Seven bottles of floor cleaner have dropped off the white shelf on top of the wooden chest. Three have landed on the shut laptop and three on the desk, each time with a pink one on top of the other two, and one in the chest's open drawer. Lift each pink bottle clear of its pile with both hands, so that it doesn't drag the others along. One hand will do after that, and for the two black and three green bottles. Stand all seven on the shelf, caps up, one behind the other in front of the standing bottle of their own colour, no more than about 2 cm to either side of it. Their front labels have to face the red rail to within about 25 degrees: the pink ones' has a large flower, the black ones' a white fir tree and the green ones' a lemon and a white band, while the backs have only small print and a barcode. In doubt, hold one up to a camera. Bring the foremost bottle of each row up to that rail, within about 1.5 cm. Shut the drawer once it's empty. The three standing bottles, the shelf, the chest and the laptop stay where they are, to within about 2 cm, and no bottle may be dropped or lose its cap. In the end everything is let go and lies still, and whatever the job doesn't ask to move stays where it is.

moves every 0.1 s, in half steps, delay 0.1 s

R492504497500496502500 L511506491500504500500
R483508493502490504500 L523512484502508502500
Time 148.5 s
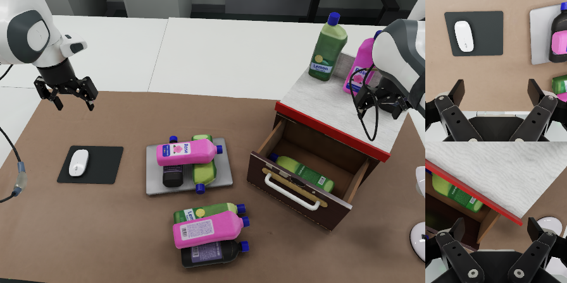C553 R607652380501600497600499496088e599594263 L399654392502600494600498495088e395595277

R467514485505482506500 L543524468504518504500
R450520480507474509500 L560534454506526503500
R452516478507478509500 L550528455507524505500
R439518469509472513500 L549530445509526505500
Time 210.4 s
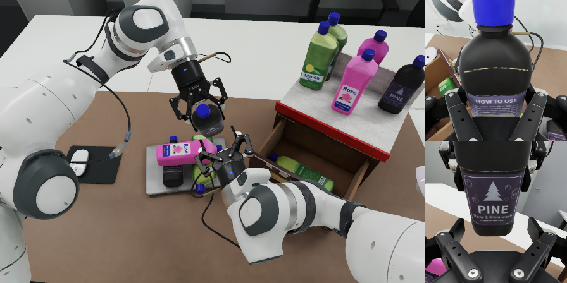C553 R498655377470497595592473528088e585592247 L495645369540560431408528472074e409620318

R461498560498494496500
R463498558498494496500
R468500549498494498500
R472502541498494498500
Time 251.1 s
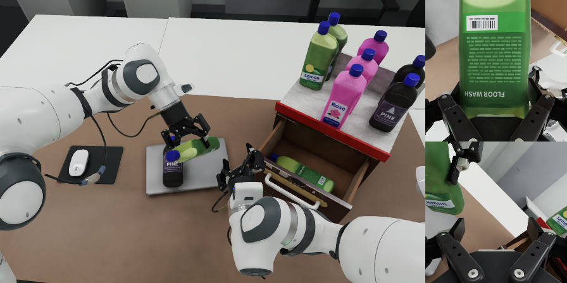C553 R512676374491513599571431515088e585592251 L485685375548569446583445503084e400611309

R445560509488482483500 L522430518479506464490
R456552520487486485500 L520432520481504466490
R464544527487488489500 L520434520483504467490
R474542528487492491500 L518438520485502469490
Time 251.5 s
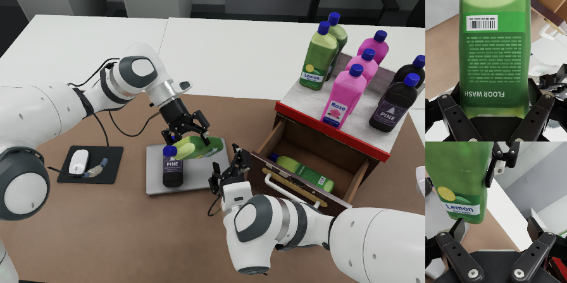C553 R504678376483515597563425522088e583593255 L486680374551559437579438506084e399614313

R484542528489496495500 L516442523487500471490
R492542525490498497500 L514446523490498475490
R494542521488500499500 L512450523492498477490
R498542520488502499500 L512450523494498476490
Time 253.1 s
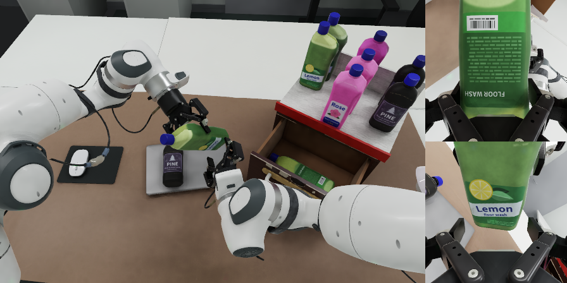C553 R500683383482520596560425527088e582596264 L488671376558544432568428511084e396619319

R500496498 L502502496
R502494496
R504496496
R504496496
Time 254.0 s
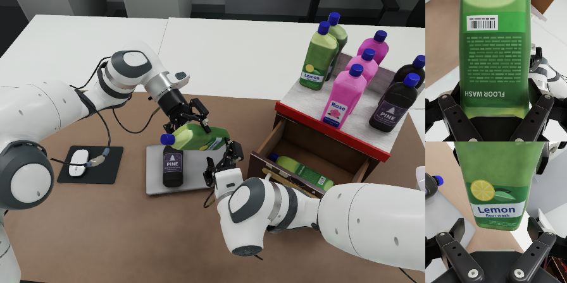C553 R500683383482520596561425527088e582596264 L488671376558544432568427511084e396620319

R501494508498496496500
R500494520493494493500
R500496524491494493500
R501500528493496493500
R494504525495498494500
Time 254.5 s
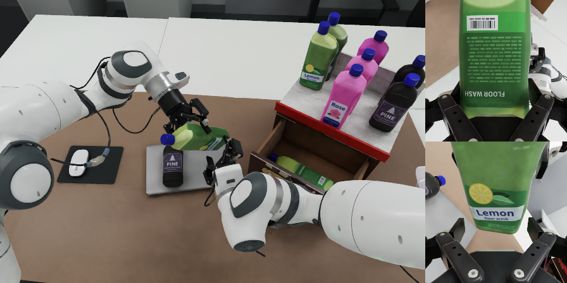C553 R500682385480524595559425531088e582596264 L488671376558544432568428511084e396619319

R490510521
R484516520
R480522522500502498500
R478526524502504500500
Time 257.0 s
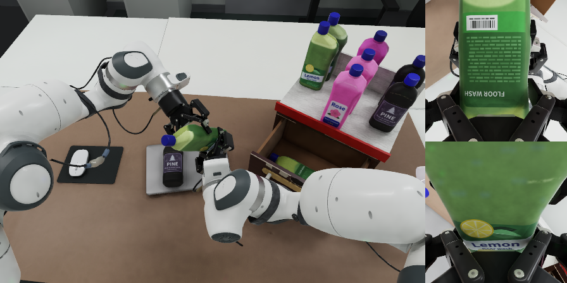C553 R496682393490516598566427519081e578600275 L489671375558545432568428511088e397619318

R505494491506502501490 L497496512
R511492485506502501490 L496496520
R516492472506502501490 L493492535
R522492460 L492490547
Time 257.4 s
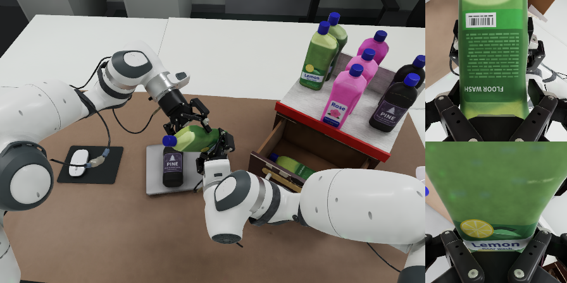C553 R496682393490516598566427518081e578600274 L488671376558545432568428511088e397620319

R527498443506502499490 L480490566
R528500429506500501490 L469490579
R532486437507508509490 L449494583498492502500
R540464454508516519490 L433504582498486502500
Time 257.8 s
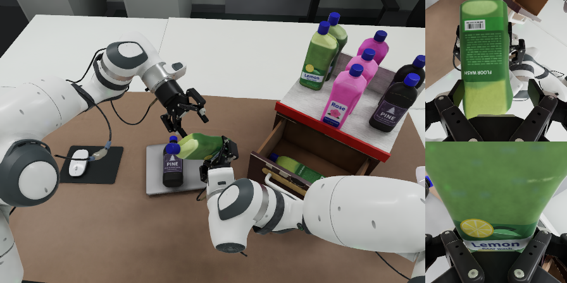C553 R500688385491519598566428520081e579598271 L485665384560544433566426511088e396624322

R538446476510518519490 L438516564498488504500
R543424506510522523490 L427514539500486504500
R551412530510526527490 L419510517501484506500
R547416536510524525490 L428510505503486506500
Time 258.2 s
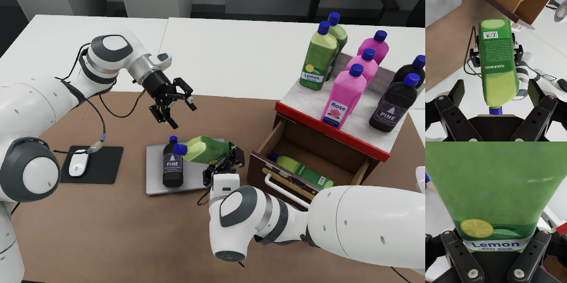C553 R505685383499521598574435515081e580597266 L475665392565544438565426515088e393625323

R549412552510524523490 L429510490505486506500
R550412562508526523490 L434512482507488505500
R551412572506526526490 L436516478509488507500
R535428557506518520490 L454522480507490505500
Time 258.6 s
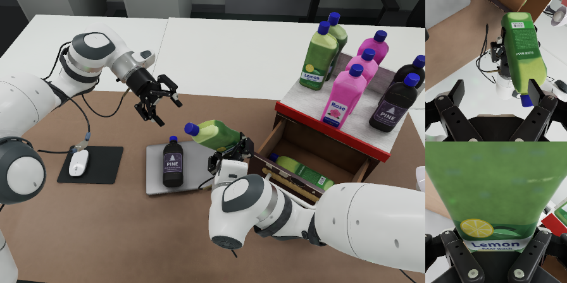C553 R513677390510521597582443504081e581596265 L466662392567546442565426517088e389620319

R537430559506518520490 L454522480507490507500
R543432558506520520490 L452524480509490507500
R552428566504524522490 L444524479511488507500
R541436557505518516490 L454522482509490505500
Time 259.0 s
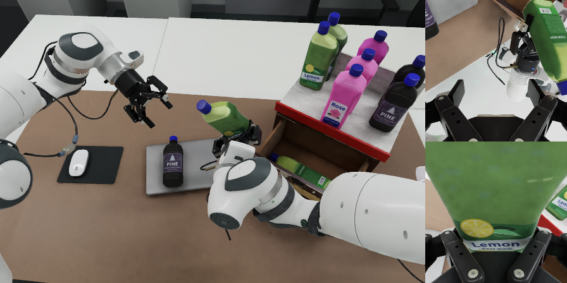C553 R519670397518523596587452495081e582596265 L459662390568549446566427517088e387614313

R546438560503518516490 L450520478509490507500
R552442562503520516490 L448520477511490507500
R562440569502522518490 L444520475513490509500
R547448558503518512490 L454522480511492507500
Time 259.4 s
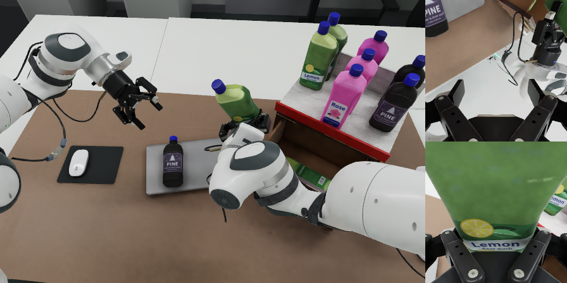C553 R527665403525525593591461486081e583596266 L452661388569552450567427517088e386609307

R553452557503518512490 L452520478511492509500
R559456557501520514490 L450518478511492509500
R570458562501524516490 L442518479513492511500
R580460565502526518490 L436516478515492511500
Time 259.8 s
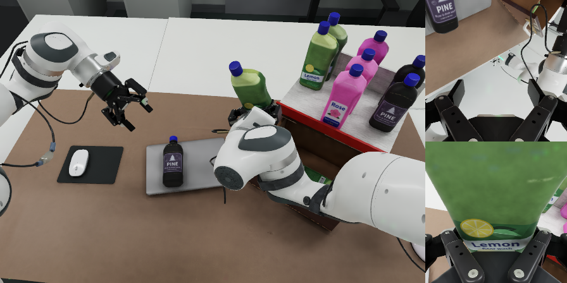C553 R535660409533529590592469476081e585596267 L446660385569556454568429515088e386605300

R586466566502526518490 L432516476517492512500
R588470564502526518490 L431516474517494514500
R590480560502526520490 L431516474518494516500
R590486558502526520490 L431518474518496518500
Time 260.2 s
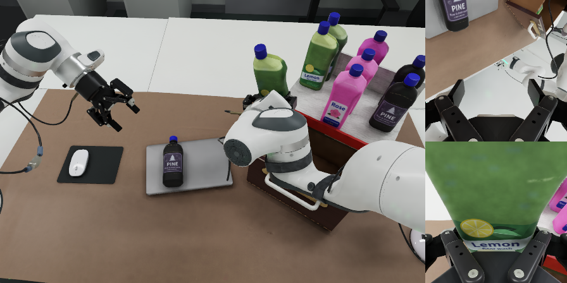C553 R549657416541534585591478464081e586596269 L437657383569561460570430513088e387601293

R589492556504526522490 L429520474518496520500
R589500556506526522490 L427522474518498522500
R590508558506526522490 L426522477518500522500
R586514559506524522490 L426522479518500522500
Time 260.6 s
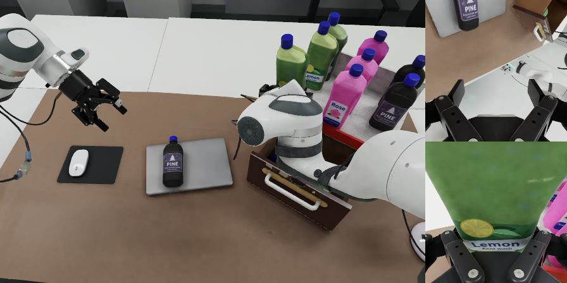C553 R562658421548539579587489452081e588597272 L429655380566568467573433508088e389598286

R561508549505518516490 L440526483514500519500
R549510550505514512490 L440526483514500519500
R539510549505512510490 L442526485514502519500
R535510549505512510490 L440526485512502521500
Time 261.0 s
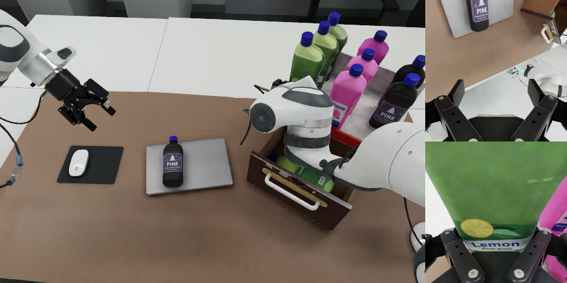C553 R570661426551543575584496446081e589599276 L422653379562573472577436504088e391596281

R533510549505510508490 L442524485512502519500
R528506544505508506490 L451526488510502517500
R524504540504506502490 L457528488507502515500
R521500536504504500490 L461530489507502515500
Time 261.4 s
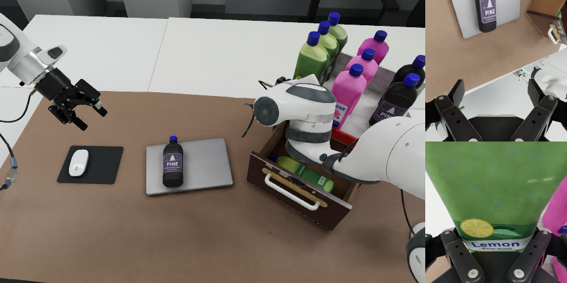C553 R574664429552545573582499443081e590600280 L418652378559576475579439501088e392595279

R519500534504504500490 L461532491505502516500
R519498534506502499490 L461530491505502516500
R521498534506502497490 L461530491505502514500
R521498534506502497490 L461528491505502514500
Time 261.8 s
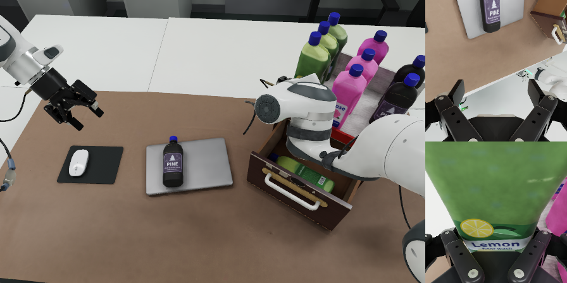C553 R575666431551545573582500442081e590602282 L415652378558578476580441500088e392595277

R519496530506502495490 L465530491505502514500
R514492527506502495490 L471530493503502512500
R512490525506502495490 L475532492503502512500
R512486523506502495490 L475532492503502512500
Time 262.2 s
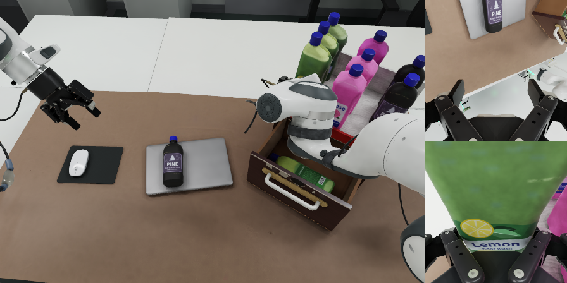C553 R576667432552546572581501442081e590602283 L414652377557579477581441499088e393595277

R512486523506502495490 L475532494501500512500
R512488521506502495490 L475532494501500512500
R512490519506502495490 L481526494501500508500
R509492515503500494490 L489516495
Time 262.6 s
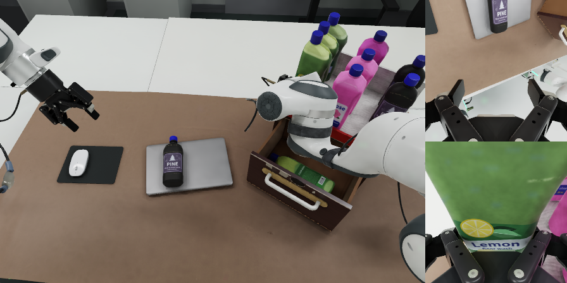C553 R576666434552545573581501442081e590603284 L412655377554581477583444499088e393595276

R507494509 L496508496
R504496502
R502496498
R500496496
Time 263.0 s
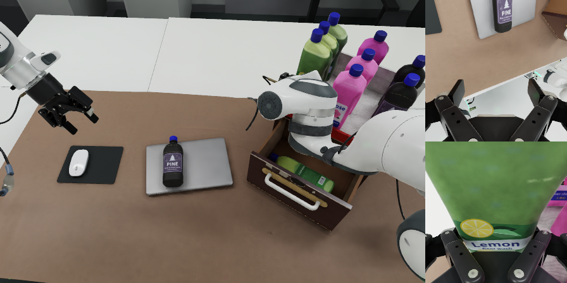C553 R577665436552543573581500442081e590603285 L411656376553582477584445498088e393595275

R499498494
R497498494
R497498494
R497498494
R498498496
R500498496
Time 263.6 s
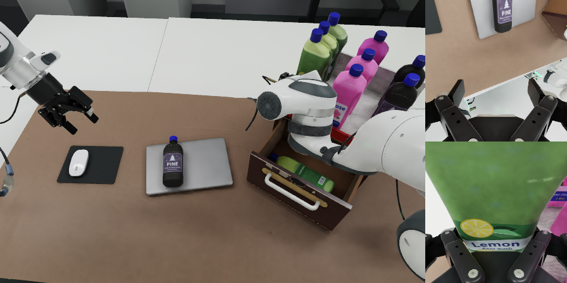C553 R577665436553543573581500442081e590603285 L411656376553582477584445498088e393594275

R502498496
R502498496
R501504506500502500490
R499510514498504500490
R499516516
R495524516496506502490
R495530509
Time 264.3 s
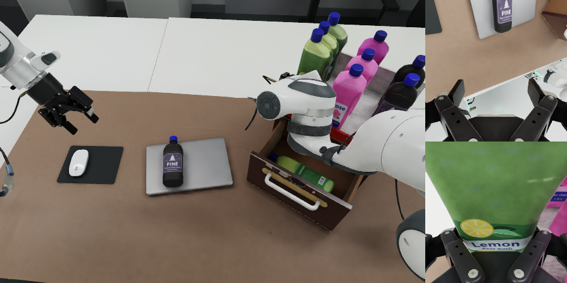C553 R578666436554543572580499440081e590604286 L411656376553582477584445498088e393594275

R496532500
R493524495
R495514490
R495508488
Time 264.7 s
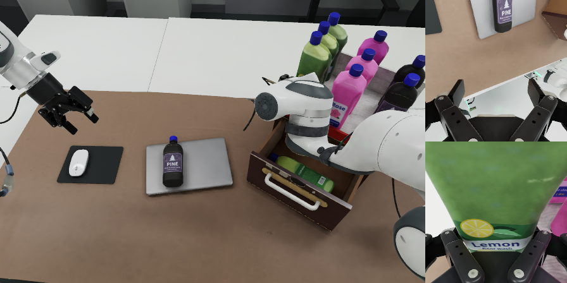C553 R578668436555543572579500439081e590604287 L411656376553582477584445498088e393594275

R495508488
R497508486498500500514
R497508486498500500507
R497508484498500500507
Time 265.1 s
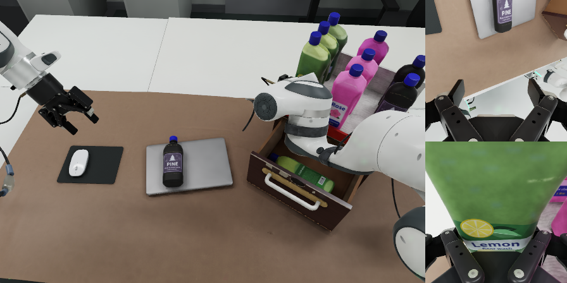C553 R577668436555543572580500439084e590604286 L411656376553582477584445498088e393595275

R496508482
R496518480
R494532476494500503500
R493540472492500503500
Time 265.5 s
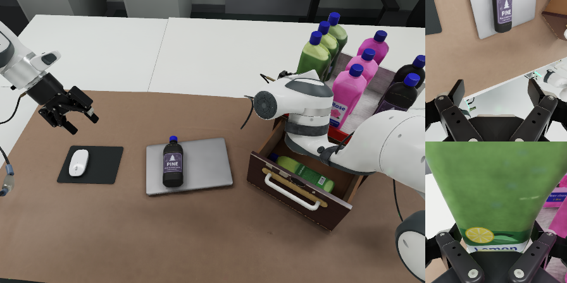C553 R577663435555541573580501440088e590603285 L411656377553582477584445498088e393595275

R493544468492502503500
R491544463492502503500
R488542459492502503500
R484542451492500503500
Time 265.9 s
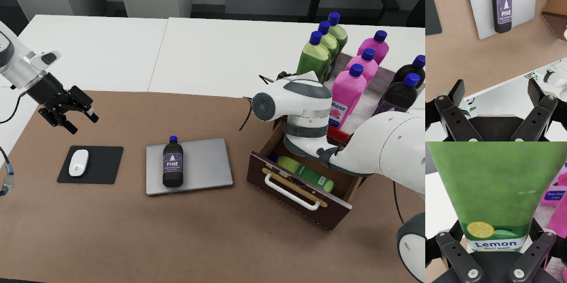C553 R575663433555541573580501439088e589603283 L411656377553582477584445498088e393595275

R481542445492500503500
R478542438492502503500
R476542432492502503500
R465538429490500503500
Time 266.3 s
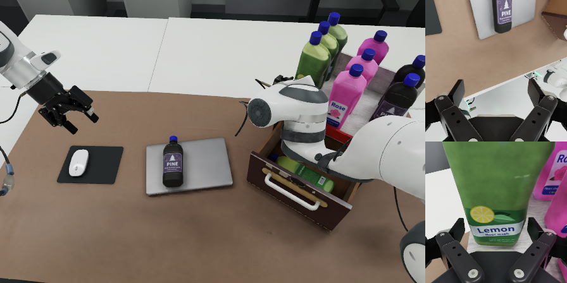C553 R571663428555541573580500440088e589601280 L411656377553582477584445498088e393595276

R457536430490498505500
R444526433485490509500
R432518434481482514500
R436516441479480514500
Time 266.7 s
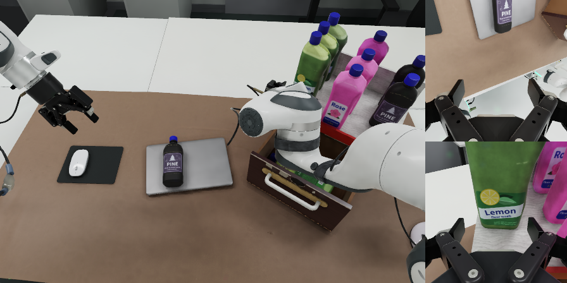C553 R563661422551542575582501443088e588599275 L411656377553582477584445498088e393595276

R429516448475476516500
R425520453474474518500
R418522457472472519500
R412528460472472521500
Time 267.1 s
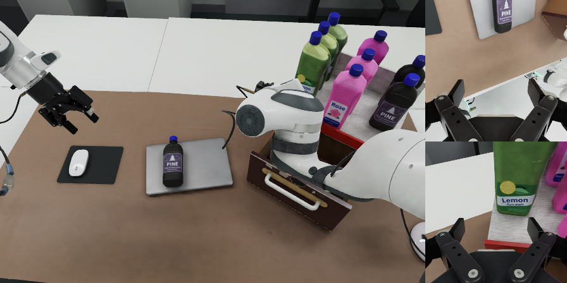C553 R551657417539550577588503453088e588596270 L411656377553582477584445498088e393595276

R408532462472472521500
R406532464472472521500
R403536469472474521500
R401536471472474521500
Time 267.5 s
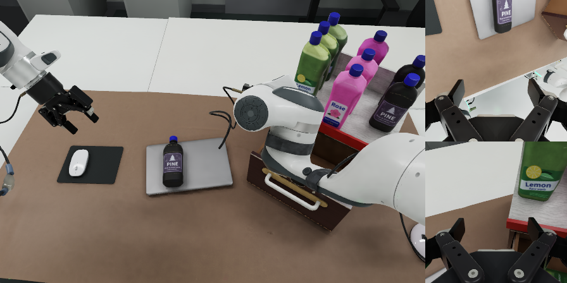C553 R538657412525560576593506464088e587595267 L411656377553582477584445498088e393595276

R397536475472476523500
R424534485478482518500
R423540489477482516500
R413548490474480518500
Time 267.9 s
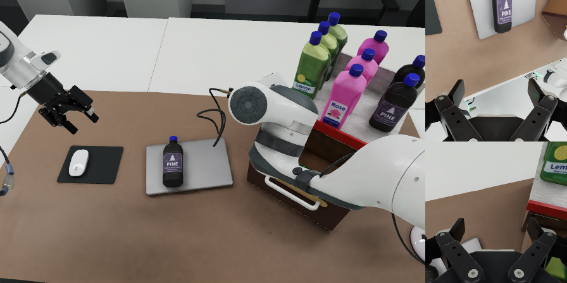C553 R527657407515568572595510472088e586596267 L411656377553582477584445498088e393595276

R398554487472478519500
R417550495475482516500
R415554496475482516500
R411560494473482516500
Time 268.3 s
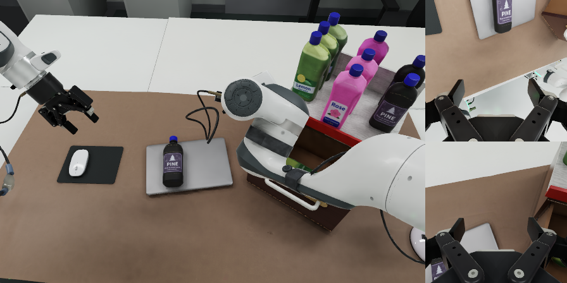C553 R516660404506574567597512478088e585597269 L411656377553582477584445498088e393595276

R399564491469482517500
R419556495475486514500
R419560495475486512500
R415564492473486510500
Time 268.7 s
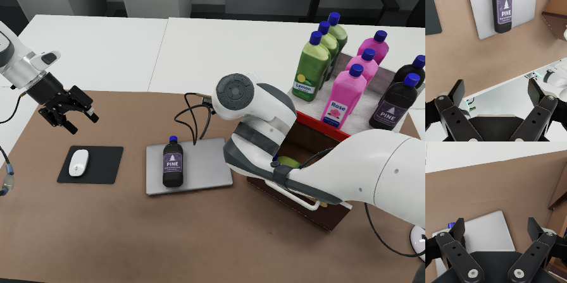C553 R505664402498579561597515484088e583599274 L411656377553582477584445498088e393595276

R406570486469484511500
R423562491473486509500
R421566491473486509500
R419572491470486507500
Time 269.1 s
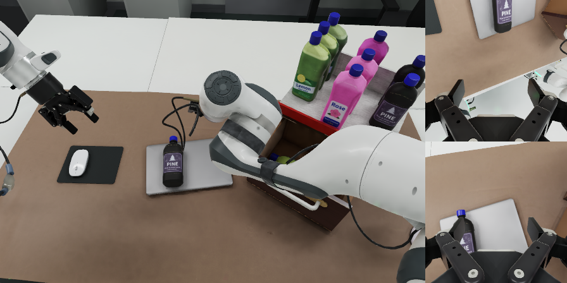C553 R495669400493584554598515488088e581602279 L411656377553582477584445498088e393595276

R408578486468486507500
R425568491472488507500
R423572491472488507500
R421578489472486505500
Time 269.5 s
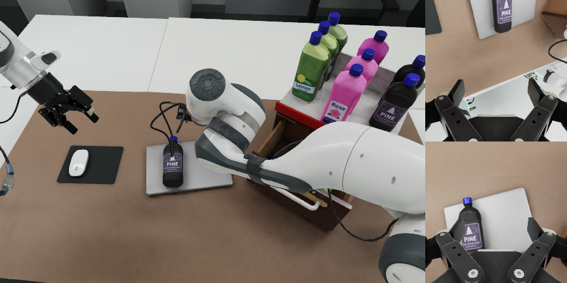C553 R486675398491588546599514491088e577607285 L411656377553582477584445498088e393595276

R412586484470486503500
R427574489474488504500
R425580489474488504500
R427586489472486501500
